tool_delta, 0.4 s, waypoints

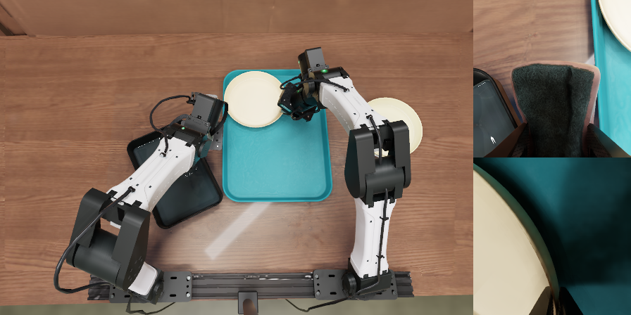R 128 874 427, -36 92 16, 82 39 -41, 5. L -88 814 334, 2 88 47, 100 2 -8, 36. Camera 900, -1 95 31, 100 1 0

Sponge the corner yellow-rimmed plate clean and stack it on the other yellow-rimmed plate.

R500500500500500500495 L428415457505504489464
